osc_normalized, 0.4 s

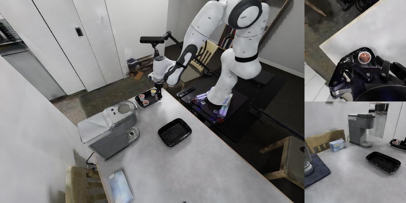R 373 -319 57, -2 -1 -100, 58 81 -2, 88. Camera 822 175 746, -40 -52 -75, -79 61 0

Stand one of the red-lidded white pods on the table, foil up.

[0.001, -0.002, 0.001, 0.000, 0.000, 0.000, -1.00]
